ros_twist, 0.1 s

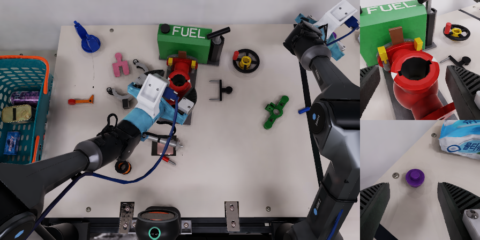R 563 -455 53, 46 -65 -60, -81 -59 1, 59. L 391 1 89, 76 -50 -42, -54 -84 1, 85. Camera 106 -15 709, 28 1 -96, 0 -100 -1

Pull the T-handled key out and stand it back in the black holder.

right_twist: {linear: {x: 0.000, y: 0.000, z: 0.000}, angular: {x: 0.00, y: 0.00, z: 0.00}}
right_gripper: {position: 0.058}
left_twist: {linear: {x: -0.036, y: 0.026, z: 0.025}, angular: {x: 0.00, y: 0.00, z: 0.00}}
left_gripper: {position: 0.086}
